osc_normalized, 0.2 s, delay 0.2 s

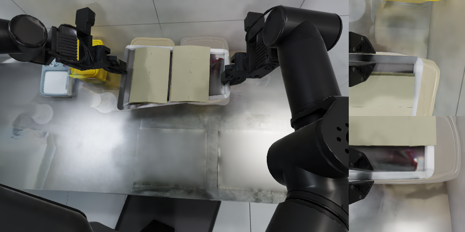R 526 -109 128, -3 27 -96, 31 -91 -27, 17. L 448 257 137, 24 -20 -95, 30 -91 27, 16. Camera 203 -133 870, 19 20 -96, 36 -93 -12

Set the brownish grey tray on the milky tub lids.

[0.002, 0.000, -0.001, 0.000, 0.000, 0.000, 1.00, 0.002, 0.000, -0.002, 0.000, 0.000, 0.000, 0.88]
